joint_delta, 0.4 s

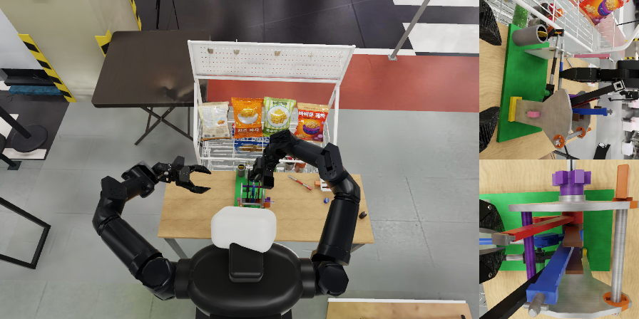R joints 78 -159 -51 -68 6 -40 34, 493 -60 112, 0 26 -97, 5 96 26, 17. L joints 92 130 46 -73 73 -29 -49, 475 141 138, 5 -88 -47, -100 -5 0, 80. Camera -112 20 1347, 50 -1 -86, 0 -100 1

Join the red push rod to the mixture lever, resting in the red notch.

R448560505418439560557501 L500500500500500500500501
